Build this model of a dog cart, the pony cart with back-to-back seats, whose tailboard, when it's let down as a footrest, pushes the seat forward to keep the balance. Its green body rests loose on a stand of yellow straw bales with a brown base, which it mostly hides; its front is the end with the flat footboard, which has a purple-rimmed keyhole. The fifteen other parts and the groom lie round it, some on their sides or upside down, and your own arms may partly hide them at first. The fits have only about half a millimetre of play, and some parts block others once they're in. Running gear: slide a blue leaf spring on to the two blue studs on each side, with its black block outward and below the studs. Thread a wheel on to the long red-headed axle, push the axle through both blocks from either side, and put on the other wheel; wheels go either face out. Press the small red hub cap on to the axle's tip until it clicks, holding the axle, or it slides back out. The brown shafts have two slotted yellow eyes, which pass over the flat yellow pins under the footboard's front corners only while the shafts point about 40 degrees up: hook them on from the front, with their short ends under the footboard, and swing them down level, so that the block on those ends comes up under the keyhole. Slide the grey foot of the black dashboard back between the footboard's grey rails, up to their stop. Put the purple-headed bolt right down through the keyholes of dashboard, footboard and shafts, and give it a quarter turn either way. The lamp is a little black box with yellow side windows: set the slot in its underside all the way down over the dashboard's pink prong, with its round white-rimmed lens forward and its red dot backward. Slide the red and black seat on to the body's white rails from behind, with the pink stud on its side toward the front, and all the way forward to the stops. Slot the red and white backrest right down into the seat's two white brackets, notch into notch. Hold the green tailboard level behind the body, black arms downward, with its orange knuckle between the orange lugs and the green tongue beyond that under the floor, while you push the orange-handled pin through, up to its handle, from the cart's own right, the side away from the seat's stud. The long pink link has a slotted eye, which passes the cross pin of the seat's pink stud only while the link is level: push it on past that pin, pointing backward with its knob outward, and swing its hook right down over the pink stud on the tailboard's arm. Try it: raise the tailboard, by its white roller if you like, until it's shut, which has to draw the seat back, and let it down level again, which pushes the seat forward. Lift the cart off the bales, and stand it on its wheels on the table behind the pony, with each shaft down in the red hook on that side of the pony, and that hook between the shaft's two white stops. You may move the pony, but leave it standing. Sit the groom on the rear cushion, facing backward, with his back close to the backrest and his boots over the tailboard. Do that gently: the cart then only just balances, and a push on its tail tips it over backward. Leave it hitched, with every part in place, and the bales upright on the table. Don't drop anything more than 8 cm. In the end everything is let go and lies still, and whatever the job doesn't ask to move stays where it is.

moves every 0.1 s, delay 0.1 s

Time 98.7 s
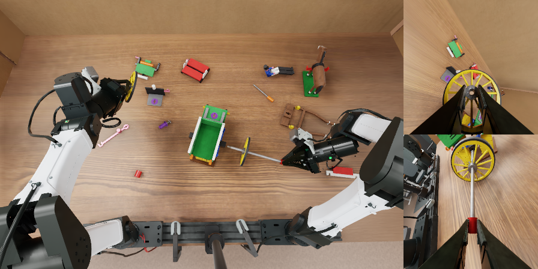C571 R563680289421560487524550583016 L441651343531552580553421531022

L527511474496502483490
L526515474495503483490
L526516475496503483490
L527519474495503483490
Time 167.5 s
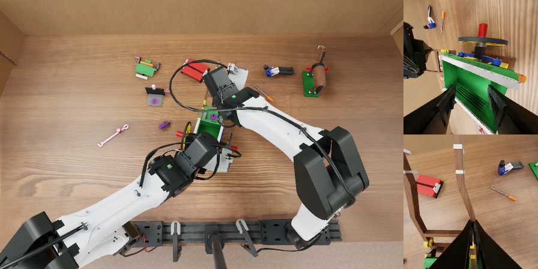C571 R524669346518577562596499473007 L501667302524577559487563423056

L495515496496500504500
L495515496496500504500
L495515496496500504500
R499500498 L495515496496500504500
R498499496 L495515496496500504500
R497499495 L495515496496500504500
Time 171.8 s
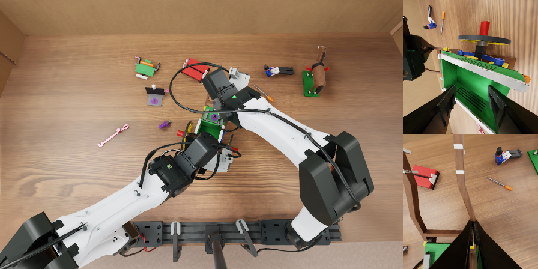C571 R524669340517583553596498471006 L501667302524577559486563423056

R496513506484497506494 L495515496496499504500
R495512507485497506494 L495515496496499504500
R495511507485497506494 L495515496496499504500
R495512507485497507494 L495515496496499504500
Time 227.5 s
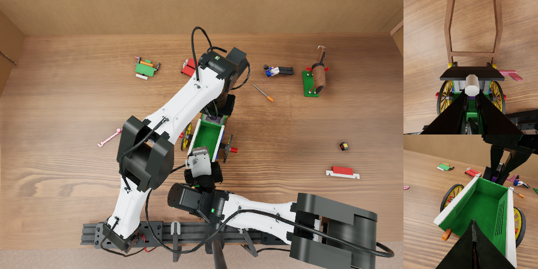C571 R497671296494543590598485514000 L508669326500600501597500474012

R502515495494497497500
R502515495494497497500
R502514495495497497500
R502515495495497497500
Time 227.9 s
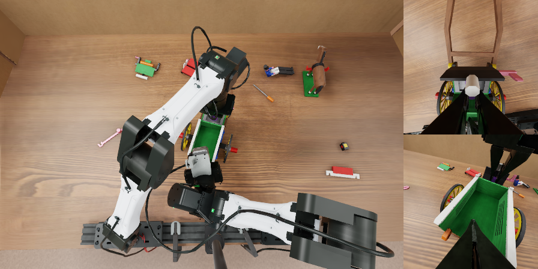C571 R497671296494543590598485514000 L508669326500600501597500474012

R502515495494497497500
R502515495494497497500
R502514495495497497500
R502515495495497497500 L500499500
R502515495494497497500 L500499500500500500530
R502515495494497497500 L500499500500500500530
R502514495495497497500 L502499501501500499521
R502514495495497497500 L504496503502500498500
R502515495494497497500 L504495503503500498500
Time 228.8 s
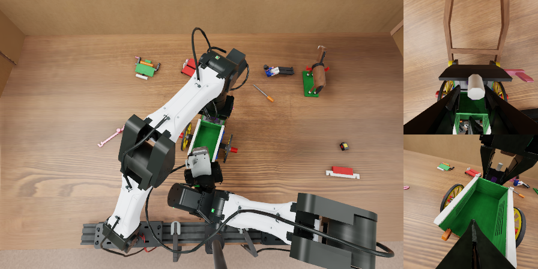C571 R497671296494543590598485514000 L507670325499600498597501475041

R502515495494497497500 L504495504503500498500
R502514495495497497500 L503495503503500498500
R502514495495497497500 L503495502
R502514495495497497500 L502493502
R502514495494497497500 L501491500
R502515495494497497500 L501488500
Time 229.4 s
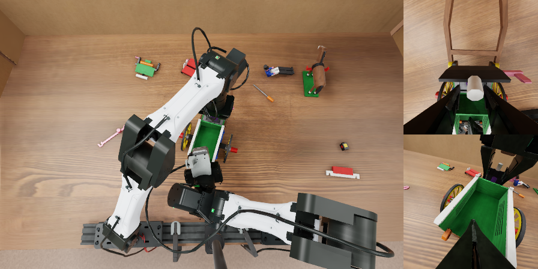C571 R497671296494543590598485514000 L507670326499600499597501475041

R502514495495497497500 L501484500
R502514495495497497500 L502477501
R502515495494497497500 L502471502
R502514495495497497500 L503477503
R502514495495497497500 L503486503
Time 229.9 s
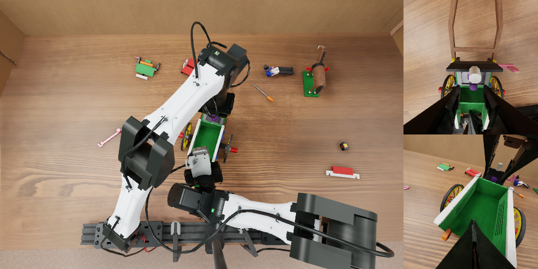C571 R497671296494543590598485514000 L507665325499600499597500475041

R502515495494497497500 L502493501
R502515495494497497500 L501494500
R502514495495497497500 L502494501
R502514495495497497500 L501494501
R502515495494497497500 L502495501
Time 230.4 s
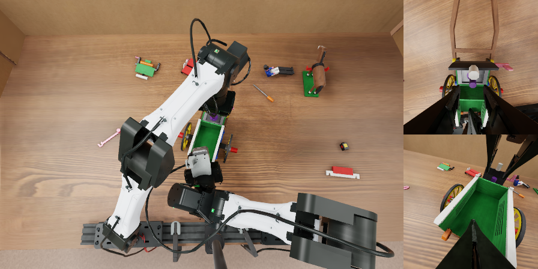C571 R497671296494543590598485514000 L507664326500600500597500475041

R502515495494497497500 L501497500
R502514495495497497500 L501498500
R502514495495497497500 L501498499
R502515495494497497500 L501498500
R502515495494497497500
R502514495495497497500
R502514495495497497500
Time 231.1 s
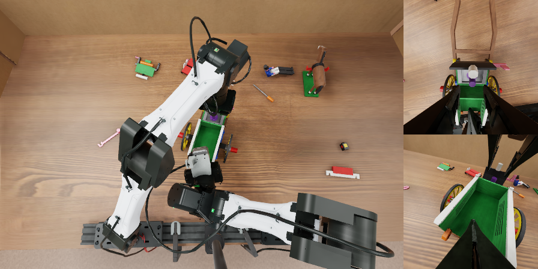C571 R497671296494543590598485514000 L508663326500600501597500475041

R502515495494497497500
R501506497497499498500 L499489499
R500498500500500500500 L498479499
R499489494 L492469499503500498500
R497482487 L486467498504500497500
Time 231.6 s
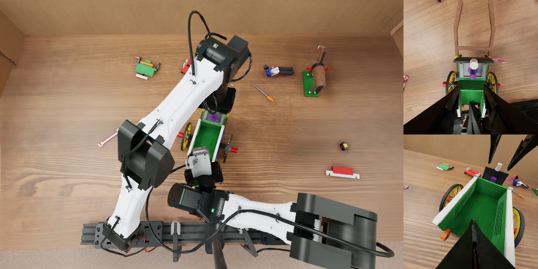C571 R498671296495543590598483514000 L507657325501600501597500475041

R497470482498498504500 L472473493505499497500
R493459480498498509500 L462472491508498496500
R489452483499499513500 L460478489507499496500
R497452492497502516500 L459489487506500498500
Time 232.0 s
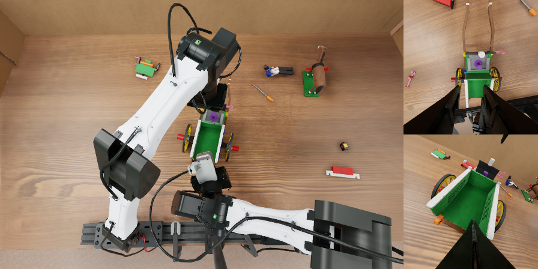C571 R504669290500548588594470517000 L499649323504600507597497478041

R509458498493503516500 L459499486505500499500
R517463501491503515500 L458504485505500499500
R524472506489503513538 L457502485506499499500
R528483508487502510538 L456501484507498499500
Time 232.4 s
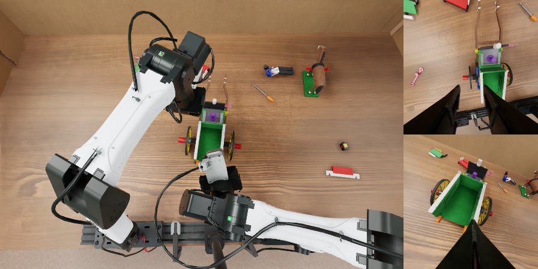C571 R511661289500557582596476516008 L487646320508598515598495481041

R529492506486499506522 L458501485506498500500
R530498505485497504500 L459502485506498500500
R529500506484496503500 L459504486506497501500
R528499506485495503500 L459505485506497501500
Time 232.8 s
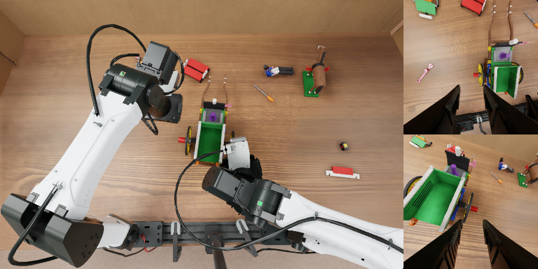C571 R525661293503569572597481513037 L474644316510596525599494486041

R527499506485494503500 L459504485506496501500
R527499507485493504500 L458504485507495502500
R526499507485492504500 L460505485506495502500
R525498508486491504500 L460504484506495503500
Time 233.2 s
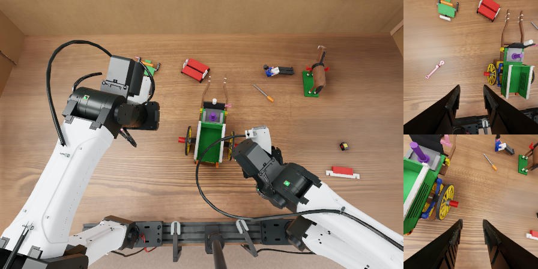C571 R540664296507582557598483513037 L460642312508593535600494494041

R523495510487491504500 L460504485506494503500
R521492513489491505500 L461504485506493504500
R520488518490491505500 L461504486506493504500
R521485523492491505500 L461504486505492505500
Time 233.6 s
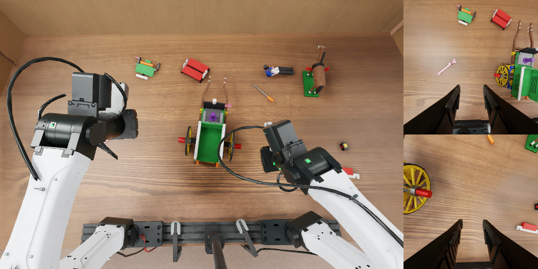C571 R554669296509593536598485515037 L447640308503590544600495503041

R521484525493491505500 L462504486504492505500
R524485526493491504500 L468505488503494505500
R526485527494492503500 L473506490502495504500
R528486528495492503500 L477507491501496504500
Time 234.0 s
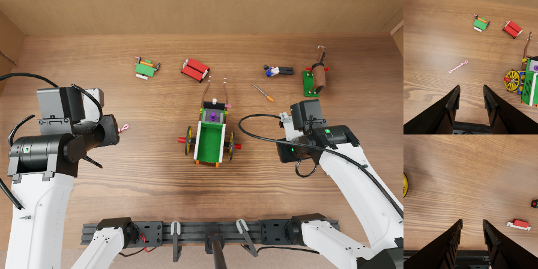C571 R566671298507598517598490518037 L436637304496586551599497514041

R530486528495493502500 L485509494500498503500
R533487528494494501500 L493511496
R534487528494494500500 L497512497
R537488528494494499500 L498513497497501501500
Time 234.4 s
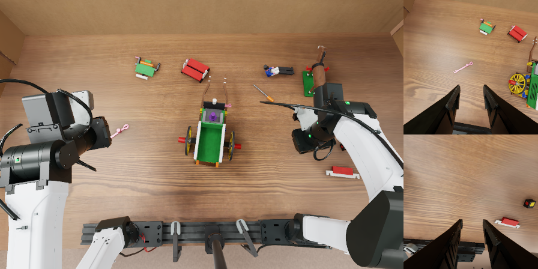C571 R577672301506600499598495520037 L432636303492584553598498518041

R540488528494495498500 L498512497497501501500
R540489528494495497500 L498512498
R543489527494496496500 L498509498
R545490527493496495500 L498505499
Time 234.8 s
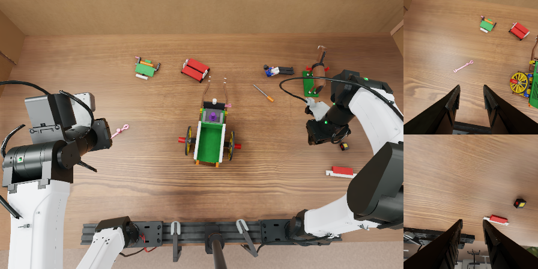C571 R587673305503599484598500522037 L432638302492585552599499517041

R546491526494496494500 L499503500
R547494524493496494500
R548495521492496494500
R549496521492497494500
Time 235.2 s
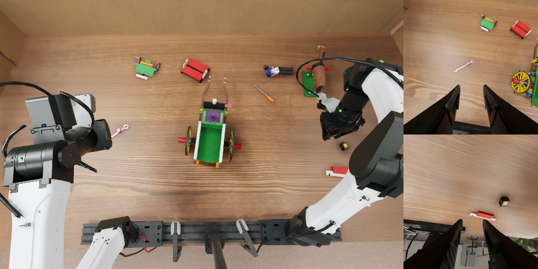C571 R601674309504594466597504522037 L431639302492585552599499517041

R546502517494497493500
R541506514496497493500
R534506510496497494500
R529503510498497495500
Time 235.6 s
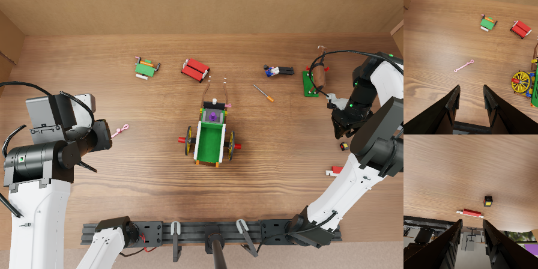C571 R613679310506588453597505522037 L431639302492585552599499517041

R523499511500497495500
R517499509502497495500
R513500509504497495500
R511501508504498496500
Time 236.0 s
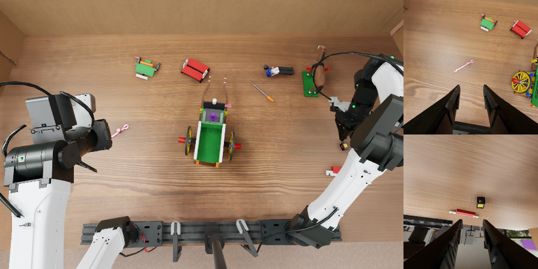C571 R618682310507586449597505523037 L431639302492585552599499517041

R510503505503498497500
R508504502502499497500
R507506501502499498500
R506506501501498498500
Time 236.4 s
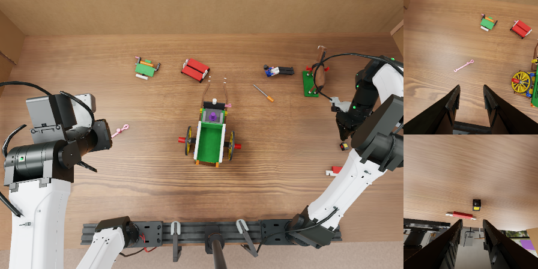C571 R620683310509586450597504523037 L431639302492585551599499517041

R506503502502498498500
R506501503502498498500
R505499504502499498500
R505498505502499497500
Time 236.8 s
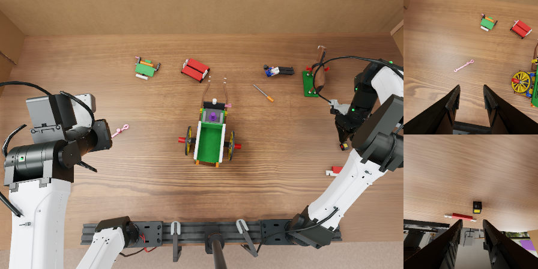C571 R620685309509586450597504524037 L431639302492585551599499517041

R505498506502499497500
R505498506502499497500
R504498505502499498500
R503498505
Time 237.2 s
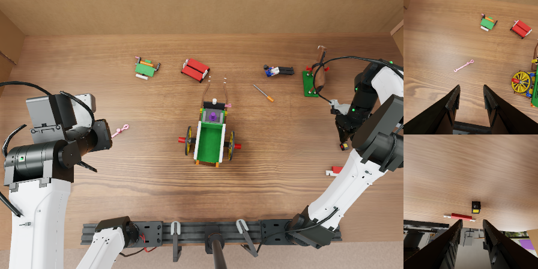C571 R621685309510586450597503524037 L431639302492585551599499517041

R503497504
R502497504
R502497504
R502498504
R501498504
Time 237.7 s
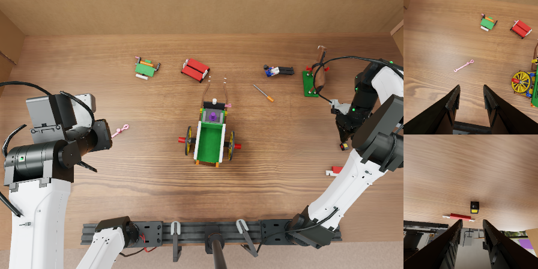C571 R621685309510586450597502525037 L431639302492585551599499517041

R501499502
hold
hold
hold
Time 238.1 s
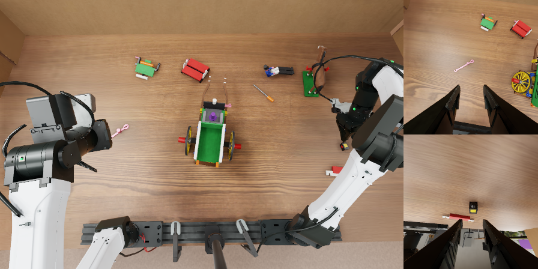C571 R621685310511587451597502525037 L431639302492585551599499517041

L511503500500502499460
L523506500500504498460
L534508498500506497484
L539508497500506496500
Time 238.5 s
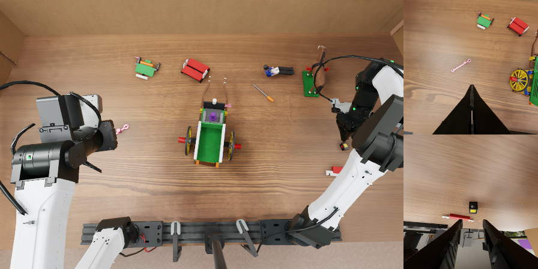C571 R621685310511587451597502525037 L434640302494586551599499514000

L532504497501503497500
L532503497501503496500
L534503497501503496500
L538504496501504496500
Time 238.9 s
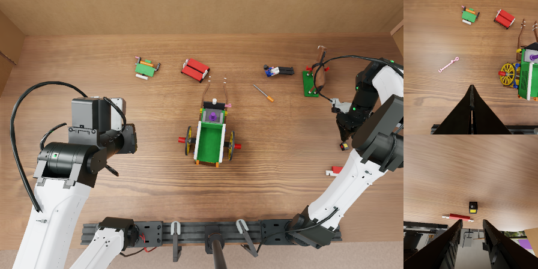C571 R621685310511587451597502525037 L449644302502587550600496503000

L539504496500503496500
L539504496499503496500
L538505497499502496500
L538505497499501496500
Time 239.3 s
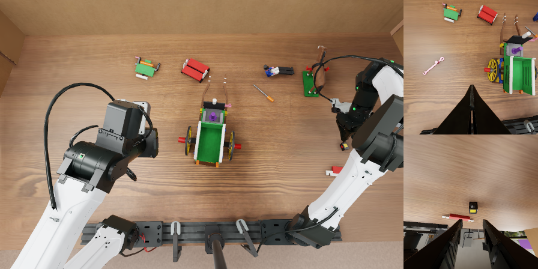C571 R621685310511587451597502525037 L463646300510587549600492494000

L539504497499501496500
L538504497499501496500
L539503498499500496500
L540501499500499496500
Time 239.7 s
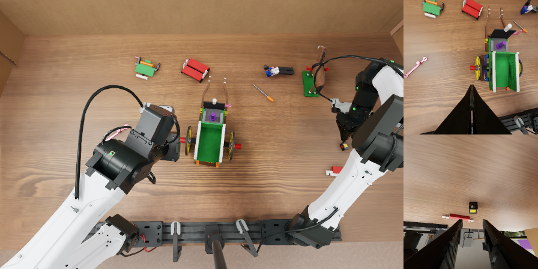C571 R621685310511587451597502525037 L477649299515587546599489488000

L540498501500498495500
L539501505501497495500
L539503508503496494500
L536506508502496495500
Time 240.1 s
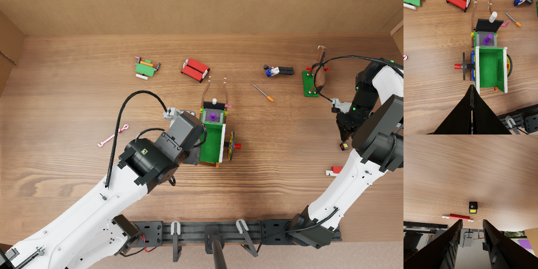C571 R621685310511587451597502525037 L490654298518588543598486486000

L525515510502496496500
L516524513502496498500
L508530510501496500500
L501534505498497502500
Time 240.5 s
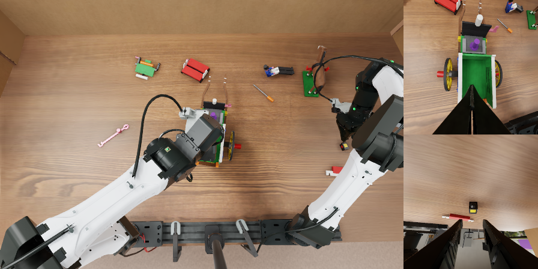C571 R621685310511587451597502525037 L499659301523586547597481488000

L500529504
L500522505
L499514503
L498511501
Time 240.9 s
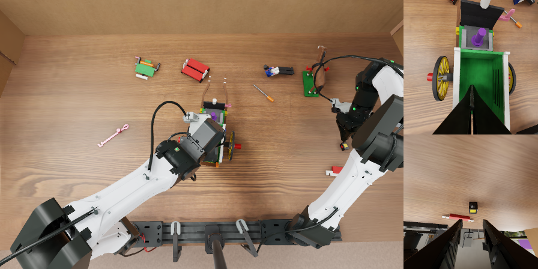C571 R621685310511587451597502525037 L501669303521586546598482489000

L497510500
L496511498498500502500
L494512496497500503500
L493512496496500504500
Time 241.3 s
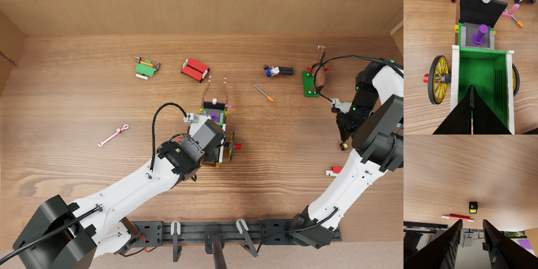C571 R621685310511587451597502525037 L501671303522586546598481489000

L492514494496500504500
L491516493495500505500
L490517492495500506500
L490515493495499505500
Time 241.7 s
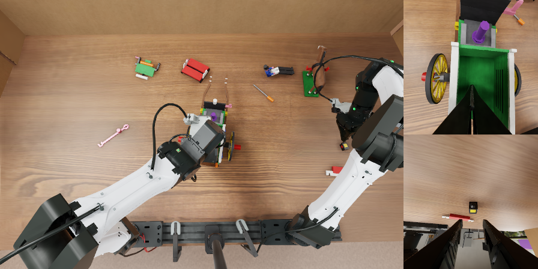C571 R621685310511587451597502525037 L501672303522587545598481489000

L490513493496499505500
L491513494496499505500
L491513494496499505500
L491513494496500505500
L491513494496500505500
L492512495496500504500
L492512495496499504500
L492512495496499504500
R501506497 L492512494496499504500
R503511495501500499500 L492512494496500504500
R501510493 L492512495496500504500
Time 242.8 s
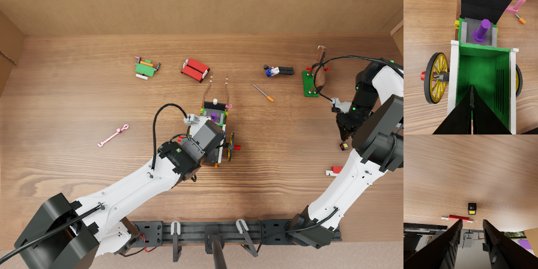C571 R622686311512587453597501525037 L501672303521587545598482489000

R501508490 L492512495496500504500
R502507491 L492512494496499504500
R503507491 L492512494496499504500
R502502493 L492512495496499504500
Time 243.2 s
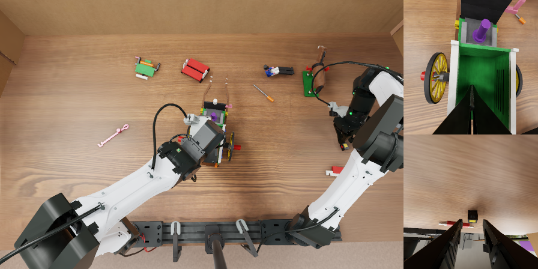C571 R622690309511587453597501525037 L501672303521587545598482489000

R502501494 L492512495496500504500
R502503494 L492512494496500504500
R502504493 L492512495496500504500
R502504492 L492512494496499504500
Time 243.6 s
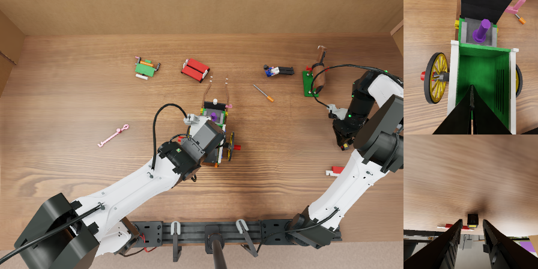C571 R622693308511587453597501524037 L501672303521587545598482489000

R502502493 L492513494496499504500
R502500494 L492512495496499504500
R502498496 L492512495496500504500
R502497496 L492512494496500504500
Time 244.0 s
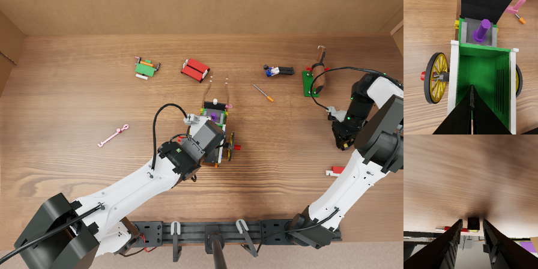C571 R622694307511587453597501525037 L501672303521587545598482489000

R502497496 L492512494496500504500
R502497496 L492512495496499504500
R501498497 L492512494496499504500
R501498498 L492512495496499504500
R500498499 L492512495496500504500
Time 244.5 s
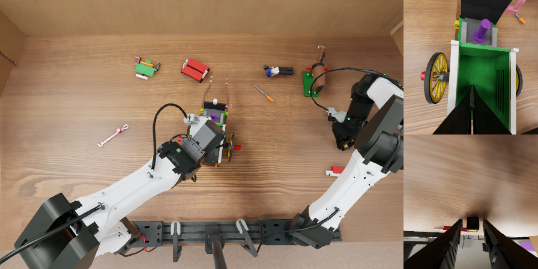C571 R623694306512587452597501525037 L501672303521587545598482489000

R500498500 L492512495496500504500
R500498501 L492512494496500504500
R500498501 L492512494496499504500
R500498502 L492512495496499504500
R500498502 L492512495496499504500
R500498502 L492512495496500504500
R499498502 L492512495496500504500
R500498502 L492513494496500504500
R500498502 L492512494496499504500
R499498502 L492512494496499504500
R499499501 L492512495496499504500
R500499501 L492512495496500504500
L492512495496500504500
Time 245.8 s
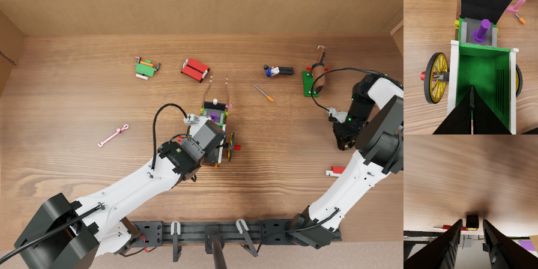C571 R623694306512587452597501525037 L501672303521587545598482489000

L492512494496500504500
L492512494496499504500
R499500501500501500462 L492512494496499504500
R499500501500501500462 L492512495496499504500
R500500501500501500483 L492512495496500504500
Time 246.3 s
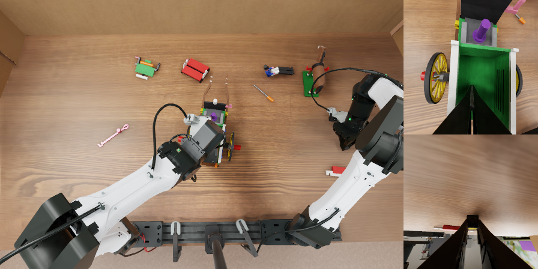C571 R623694306512587452597501525017 L501672303521587545598482489000

R500500501500500500483 L492512494496500504500
R500500501500500499483 L492512494496500504500
L492512495496499504500
L492512495496499504500
L492512495496499504500
L492512494496500504500
L492512494496500504500
L492512495496500504500
L492513495496499504500
L492512494496499504500
R500489500 L492513494496499504500
R499477500 L492512495496500504500
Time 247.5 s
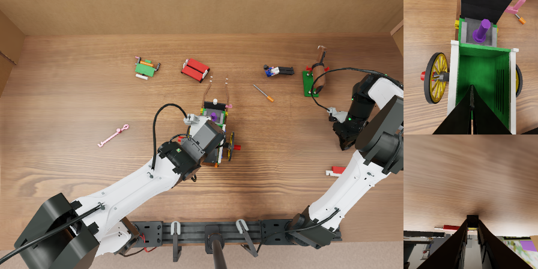C571 R623694306511587452597501524017 L501672303521587545598482489000

R491463504504497503490 L492512495496500504500
R485453511509495505490 L492512494496500504500
R473457516513492509490 L492512494496499504500
R463468519515489513490 L492512495496499504500
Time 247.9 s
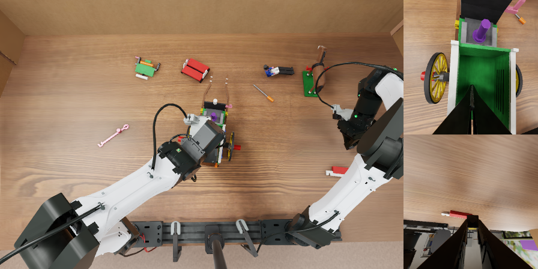C571 R620683305510588453597502525017 L501672303521587545598482489000

R464483514511490513490 L492512495496499504500
R459492509509489516490 L492512495496500504500
R455497506509488518490 L492512495496500504500
R462499505507489516490 L492512494496500504500
